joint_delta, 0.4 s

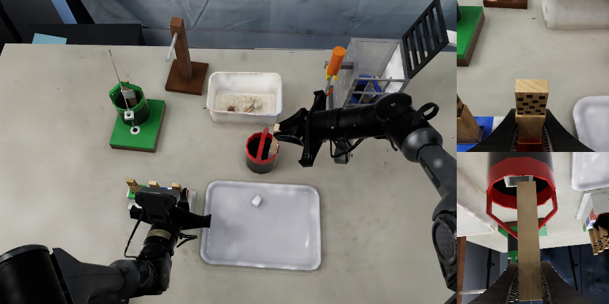R joints 9 109 -72 64 58 77, 382 -67 165, 17 79 -59, -97 22 2, 16. L joints -59 97 -17 -61 -50 15, 276 148 66, 86 -7 -50, -8 -100 0, 17. Camera -3 4 850, 44 5 -90, 5 -100 -3

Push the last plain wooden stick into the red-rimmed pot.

R497495492500503498484 L501501503504499496513
